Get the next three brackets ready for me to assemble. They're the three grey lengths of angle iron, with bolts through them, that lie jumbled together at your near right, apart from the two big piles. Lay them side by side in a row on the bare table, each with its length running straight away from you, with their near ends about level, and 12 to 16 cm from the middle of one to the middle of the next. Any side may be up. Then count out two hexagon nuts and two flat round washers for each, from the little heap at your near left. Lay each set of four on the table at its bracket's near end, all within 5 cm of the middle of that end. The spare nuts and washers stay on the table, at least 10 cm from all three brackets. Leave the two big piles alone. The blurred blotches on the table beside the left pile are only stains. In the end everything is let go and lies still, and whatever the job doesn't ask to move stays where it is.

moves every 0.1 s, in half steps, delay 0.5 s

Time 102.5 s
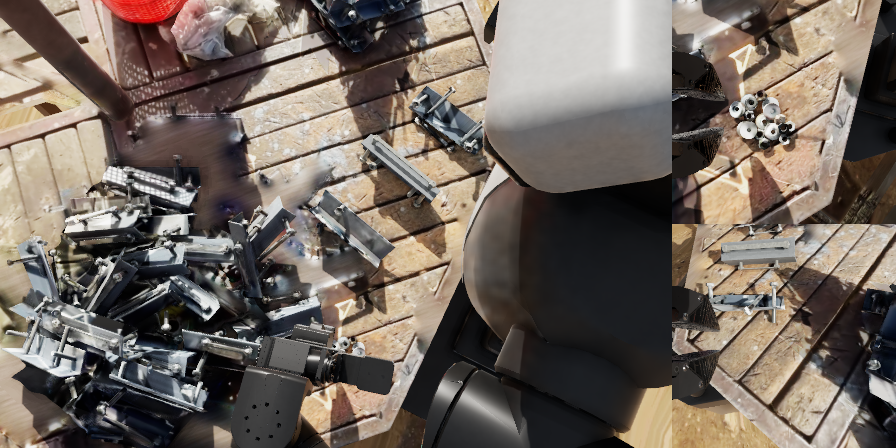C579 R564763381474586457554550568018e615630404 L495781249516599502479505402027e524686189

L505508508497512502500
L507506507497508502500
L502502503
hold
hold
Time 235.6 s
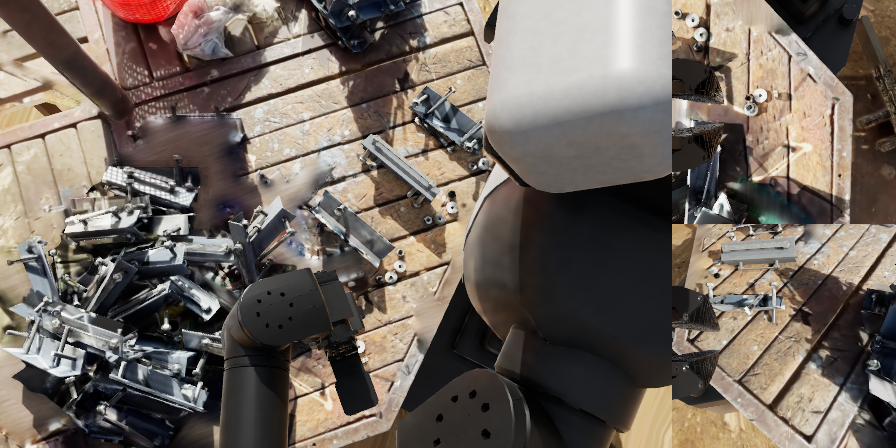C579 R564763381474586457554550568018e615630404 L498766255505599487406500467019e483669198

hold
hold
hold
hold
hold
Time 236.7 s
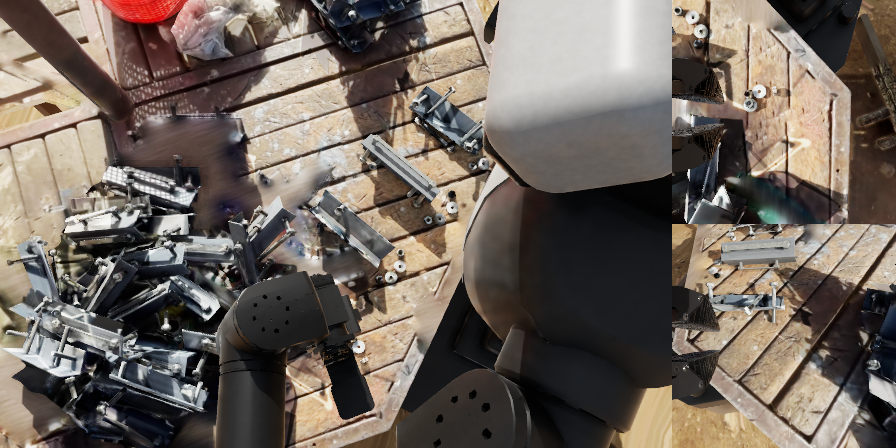C579 R564763381474586457554550568018e615630404 L497766255505599487406500467019e482668198

done
